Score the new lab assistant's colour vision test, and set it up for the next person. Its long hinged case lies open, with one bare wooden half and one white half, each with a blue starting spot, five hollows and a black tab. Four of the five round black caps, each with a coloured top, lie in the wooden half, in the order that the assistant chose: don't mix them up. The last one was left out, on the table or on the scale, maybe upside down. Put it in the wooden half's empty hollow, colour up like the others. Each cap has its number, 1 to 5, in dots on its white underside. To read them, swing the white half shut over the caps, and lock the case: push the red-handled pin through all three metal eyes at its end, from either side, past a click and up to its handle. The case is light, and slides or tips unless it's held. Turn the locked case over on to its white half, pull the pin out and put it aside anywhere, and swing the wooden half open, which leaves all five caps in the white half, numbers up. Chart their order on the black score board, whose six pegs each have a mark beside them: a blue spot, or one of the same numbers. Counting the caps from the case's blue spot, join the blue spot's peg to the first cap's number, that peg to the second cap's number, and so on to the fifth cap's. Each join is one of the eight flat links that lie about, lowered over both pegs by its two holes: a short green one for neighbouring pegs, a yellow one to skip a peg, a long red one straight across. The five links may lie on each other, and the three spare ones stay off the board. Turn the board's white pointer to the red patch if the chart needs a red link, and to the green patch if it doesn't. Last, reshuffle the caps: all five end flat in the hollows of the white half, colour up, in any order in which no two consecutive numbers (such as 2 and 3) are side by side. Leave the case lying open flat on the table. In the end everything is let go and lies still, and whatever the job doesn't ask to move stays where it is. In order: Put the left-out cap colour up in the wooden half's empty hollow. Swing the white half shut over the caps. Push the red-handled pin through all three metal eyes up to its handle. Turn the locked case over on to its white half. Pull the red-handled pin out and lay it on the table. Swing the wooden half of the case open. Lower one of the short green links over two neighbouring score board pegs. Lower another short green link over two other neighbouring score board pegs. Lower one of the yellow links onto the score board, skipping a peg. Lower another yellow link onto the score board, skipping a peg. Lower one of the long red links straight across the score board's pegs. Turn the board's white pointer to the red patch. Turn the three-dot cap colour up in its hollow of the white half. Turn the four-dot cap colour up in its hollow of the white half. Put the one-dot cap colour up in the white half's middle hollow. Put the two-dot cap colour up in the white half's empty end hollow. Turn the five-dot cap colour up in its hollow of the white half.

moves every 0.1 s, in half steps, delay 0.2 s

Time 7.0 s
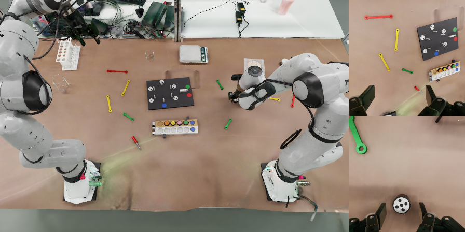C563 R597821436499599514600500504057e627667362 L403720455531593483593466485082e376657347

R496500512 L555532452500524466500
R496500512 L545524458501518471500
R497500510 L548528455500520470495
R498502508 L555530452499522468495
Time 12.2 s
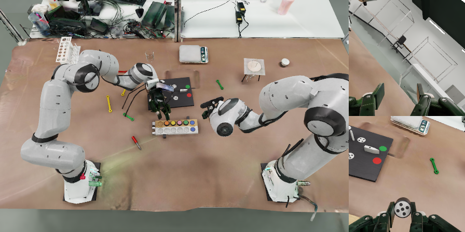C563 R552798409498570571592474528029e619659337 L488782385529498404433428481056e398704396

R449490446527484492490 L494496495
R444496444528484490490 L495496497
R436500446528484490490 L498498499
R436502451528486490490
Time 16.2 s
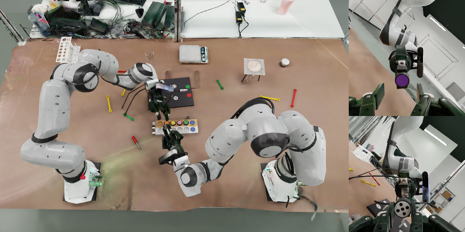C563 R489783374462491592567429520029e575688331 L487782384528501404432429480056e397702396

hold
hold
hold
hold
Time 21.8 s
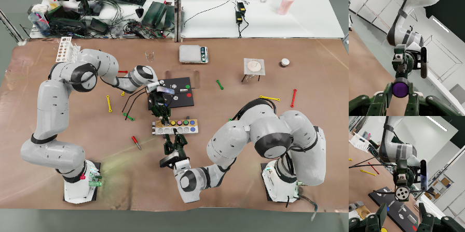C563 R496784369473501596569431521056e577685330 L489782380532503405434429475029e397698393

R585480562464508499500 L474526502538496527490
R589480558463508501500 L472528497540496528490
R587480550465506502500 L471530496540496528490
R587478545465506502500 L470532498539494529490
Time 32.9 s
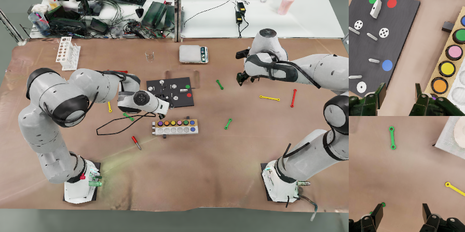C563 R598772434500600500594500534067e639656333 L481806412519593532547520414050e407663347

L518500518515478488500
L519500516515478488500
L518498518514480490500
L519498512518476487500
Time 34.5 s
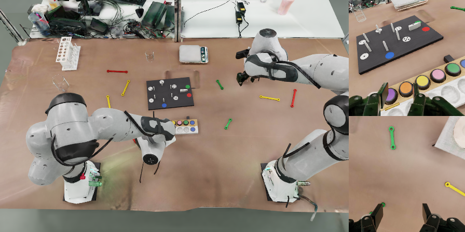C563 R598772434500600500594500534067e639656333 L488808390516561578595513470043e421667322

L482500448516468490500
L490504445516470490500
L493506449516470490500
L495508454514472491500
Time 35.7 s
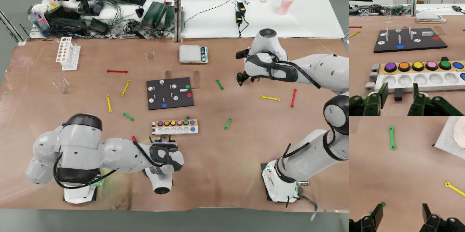C563 R598772434500600500594500534067e639656333 L488809372503546589600499497043e428675308

L488522496503488504500
L488518496501490503500
L488512498500490504500
L487508500498490504500
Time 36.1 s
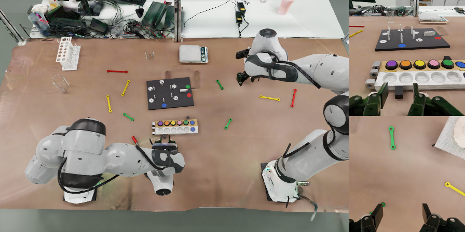C563 R598772434500600500594500534067e639656333 L488812372502544590600498499043e430678305

L486504497498490504500
L486504497498490504500
L486504497498490504500
L488504498500492504500
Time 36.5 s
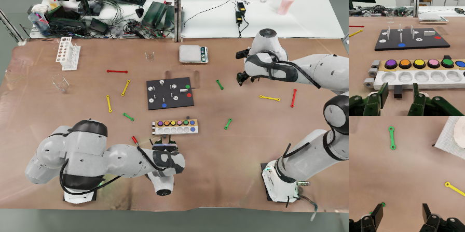C563 R598772434500600500594500534067e639656333 L488812372501544590600498500043e431679305

L491502500500496504500
L495500502
hold
hold
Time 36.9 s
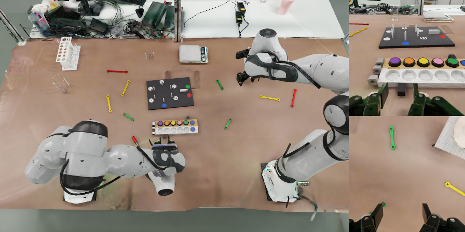C563 R598772434500600500594500534067e639656333 L486813372498545589600498503043e432679304

L500496500
hold
hold
hold
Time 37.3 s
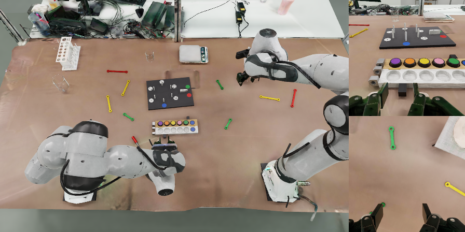C563 R598772434500600500594500534067e639656333 L486813372497545589600500503043e432679304

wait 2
L501516512
L501532523502498501500
L501540528
L504548527
L503542520
L504532513e515524483
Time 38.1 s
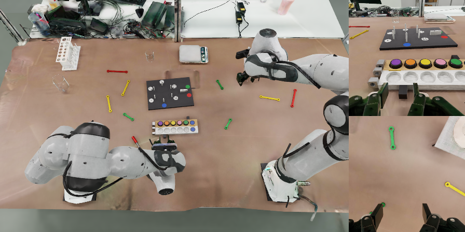C563 R598772434500600500594500534067e639656333 L486815374496543590600501504043e433681303

L505522507497500494500e507516483
L504514505497500494500
L503510499497500494500
L502512496
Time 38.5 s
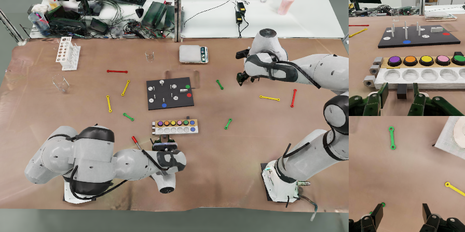C563 R598772434500600500594500534067e639656333 L486818376496542590600502504043e436685302

L500512500e499510479
L497510501e500512475
L496506503
L496504500
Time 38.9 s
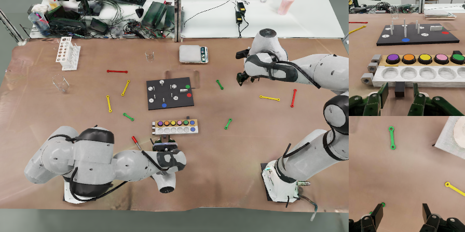C563 R598772434500600500594500534067e639656334 L487819376496544590600500504043e436685301

L496504500501502503460
L495504502499500502460e499504488
L495502502499500502460e498504490
L496500503499500502473
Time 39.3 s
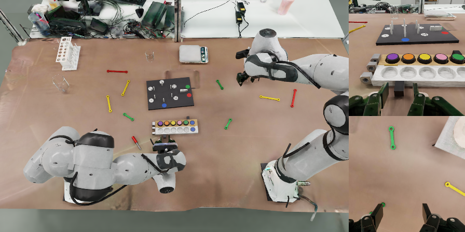C563 R598772434500600500594500534067e639656334 L487820376497544590600499504034e436686298

L496500500501502503484
L496500500499502502484
L496500500499500502484
hold
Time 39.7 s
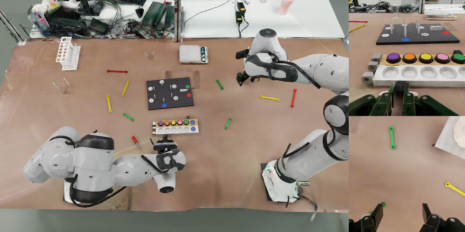C563 R598772434500600500594500534067e639656334 L487820376497544590600499504016e436687297

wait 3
L496492500490500502490
L497486501481500501490
L497474501464500499490
L497460501452500497490
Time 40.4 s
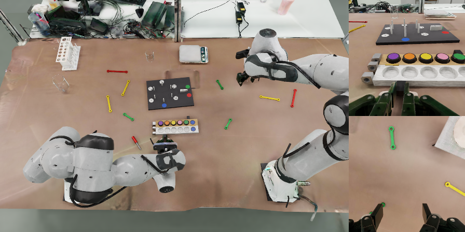C563 R598772434500600500594500534067e639656334 L487820377497544590600499504016e435686297

L496452503443498497490
L495448504437498494490
L495446506437496494490
L494448508439496495490
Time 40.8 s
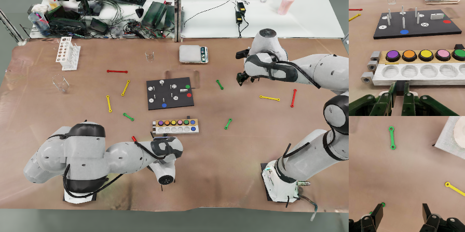C563 R598772434500600500594500534067e639656334 L487818377497561579600501503016e430678305

L494452511442496495490
L494454512445498494490
L495458513445498494490
L498458512446498495490
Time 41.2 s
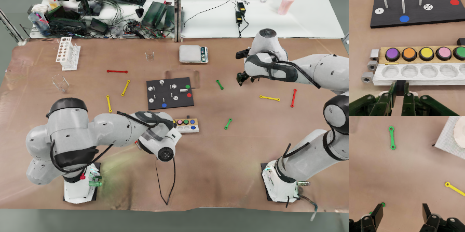C563 R598772434500600500594500534067e639656334 L487813378497583556600502503016e421667320

L497460514446498495490
L496462516448498496490
L497464519448498496490
L499466520448498496490
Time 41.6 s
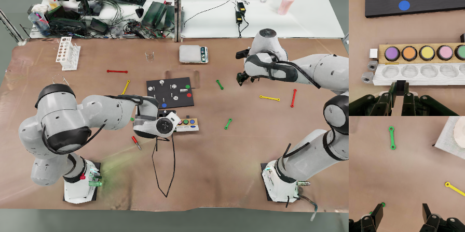C563 R598772434500600500594500534067e639656334 L486810381498596529600501503016e414663330

L502468522447498497490
L506470523446498499490
L509474525446498499490
L516478529446500499490
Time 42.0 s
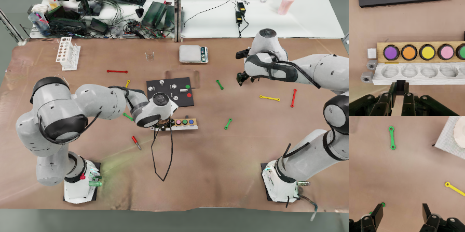C563 R598772434500600500594500534067e639656334 L484807383500600502600500503016e410662336

L522484532446500499490
L527490534446500499490
L529494535446500499490
L530496538446500499490
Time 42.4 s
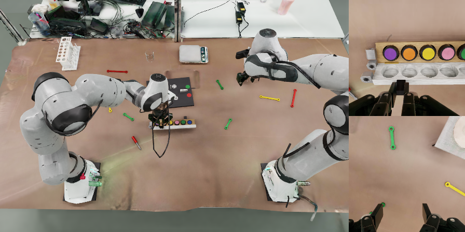C563 R598772434500600500594500534067e639656334 L482805386501597474600500503016e411664343

L530498538445500498490
L529500540445500498490
L527504539442500499490
L527506539442498499490
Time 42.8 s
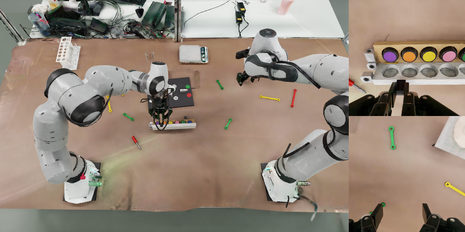C563 R598772434500600500594500534067e639656334 L482804390501586449600500503016e418672354

L525510538442498499490
L524512540442500499490
L523518546451500499490
L521524554457500500490
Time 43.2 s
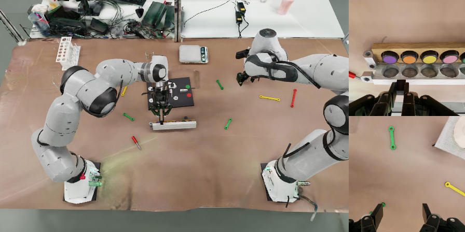C563 R598772434500600500594500534067e639656334 L483805394502569427600500503016e423685367

L520528560472500501490
L521534567486498502490
L520538569502498501490
L520536565510496503490
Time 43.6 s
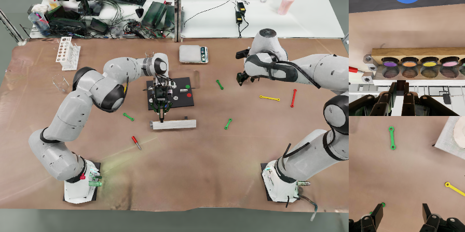C563 R598772434500600500594500534067e639656334 L483807399502552415600500502016e425701379

L517524549510498503490
L513522545516498504490
L506524544518496505490
L503524542520498506490e493496505
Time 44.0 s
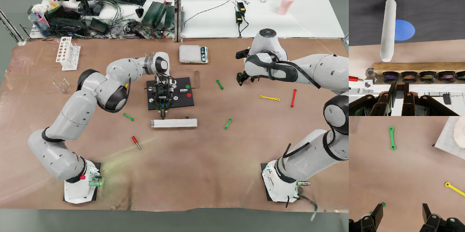C563 R598772434500600500594500534067e639656334 L484812404503553416600498502016e426709383

L498522538521498507490
L495518531519500507490
L492518528520500508490
L491518522523498508490
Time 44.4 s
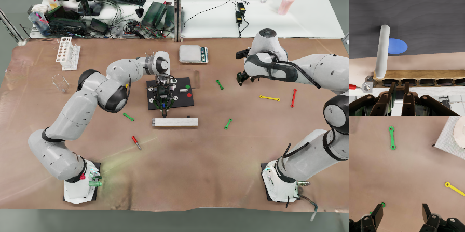C563 R598772434500600500594500534067e639656334 L486815408504559419600497503016e426709383

L489518521525498508490
L488512519523498508490
L487504516517500507490
L488500514512500506490
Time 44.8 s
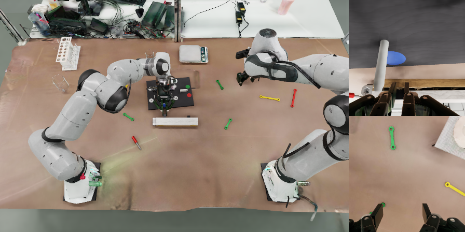C563 R598772435500600500594500534067e639656334 L487818409504564423600498503016e427707382

L486498513510500507490
L486498513508500506490
L486498513508500506490
L486498513508500506490
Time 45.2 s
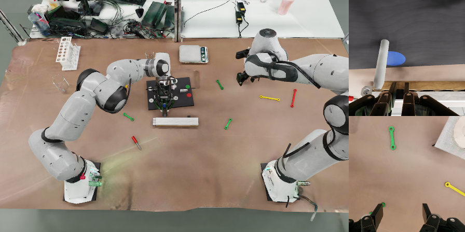C563 R598772434500600500594500534067e639656334 L487819410504567426600498504016e427705380

L488496510504500505490
L491496504
L494494499
L496494495
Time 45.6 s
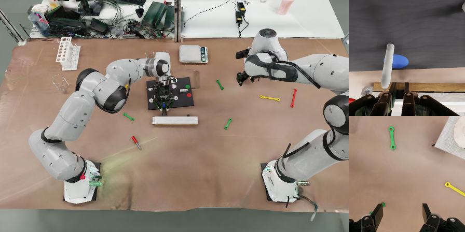C563 R598772435500600500594500534067e639656334 L486819412503570429600499503016e427704380

L497494494
L498494495
L498494495
L499494497
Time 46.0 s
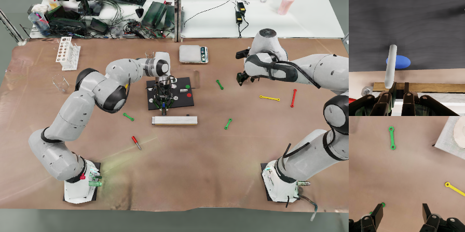C563 R598772435500600500594500534067e639656334 L485819412502570429600500503016e426704380

L499494497
L499494497
L501494498
L501494498
L501494498
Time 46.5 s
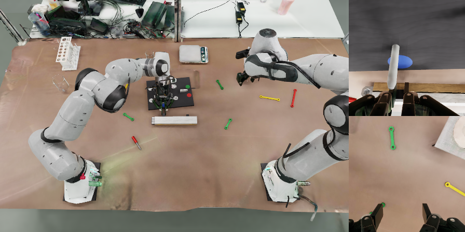C563 R598772435500600500594500534067e639656334 L485819412502570428600500504016e426704380

L503496499
L504496500
L504498500
L504498500
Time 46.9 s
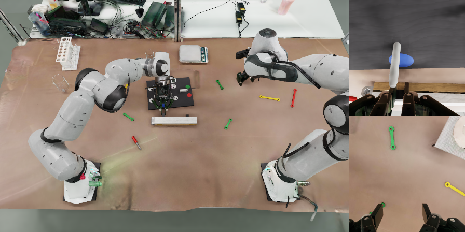C563 R598772435500600500594500534067e639656334 L484819411502569428600501504016e426704380

L504498500
hold
hold
hold
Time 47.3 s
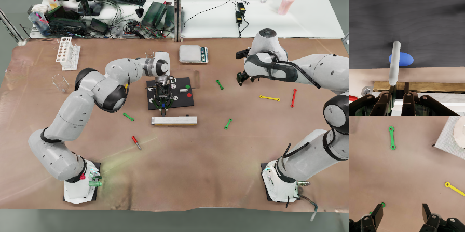C563 R598772435500600500594500534067e639656334 L485819411502569428600501504016e426703380

hold
R498500499 L502500501500500500524
R498502499 L502502501500500500524
L503486504500500500524
L503472508500500500516
L501448507
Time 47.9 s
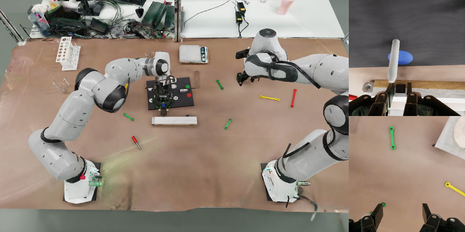C563 R598772434500600500594500534067e639656334 L485818411502569428600501503030e426703380

L499430506
L495434506
L482450495506514497500
L470470484507528490500
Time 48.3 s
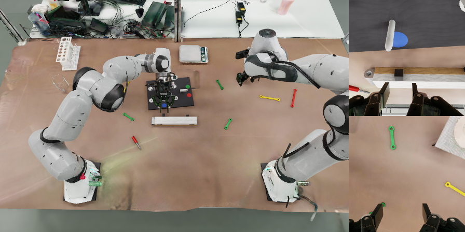C563 R598772434500600500594500534067e639656334 L486809411502568427600499502040e425700379

L460494472510542485500
L456508463509548482500
R475508492502492505500 L457514462510552480500
R448516482504482509500 L458518464511552479500
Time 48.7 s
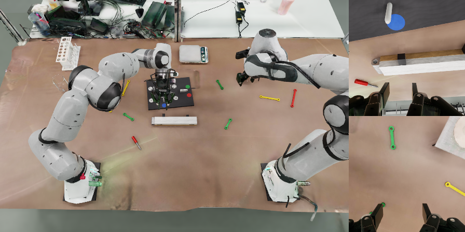C563 R598772434500600500594500534067e639656334 L483802410497570428599493489040e423694377

R424524474509474514500 L462518469512546481500
R409532462509468518500 L464516474511540483500
R408534456509466518500 L466516478510538485500
R437526465506474514500 L473516486508526489500
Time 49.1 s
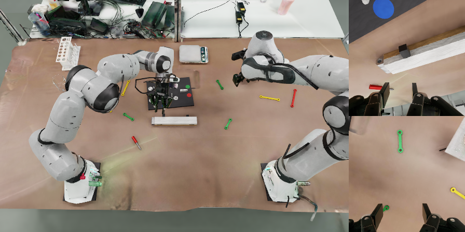C563 R591773434498600503592501540067e638656334 L479802405487572432592484465040e423690373

R439524466506474514500 L475516487508526489500
R434524466507470517500 L473518486509528487500
R421528461509466518500 L470518484510534485500
R441524467506474514500 L475516487510526489500
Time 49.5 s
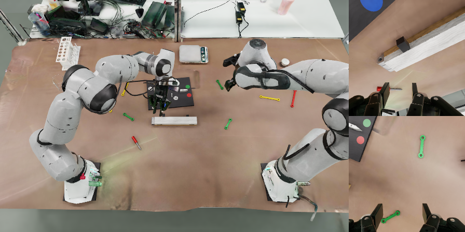C563 R579777430491599507586504551067e637656333 L476802402482574436585479452040e422686370

R439526466506474514500 L476512485510526489500
R433526468508472515500 L474512484511530488500
R422528464510468516500 L472514485510534485500
R441524469507474513500 L475514487508526489500
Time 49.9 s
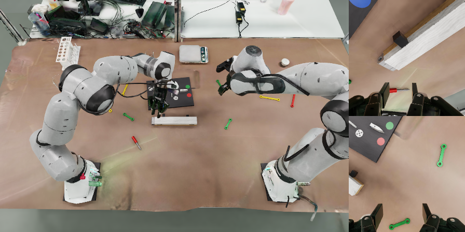C563 R569780426483598509578508562067e635656334 L474802400479577440577476441040e421682367

R440526469507474513500 L475512487508526489500
R437526469509472514500 L473512486508528489500
R425528467510468516500 L472514485510534485500
R445524471508474511500 L477512488508526489500
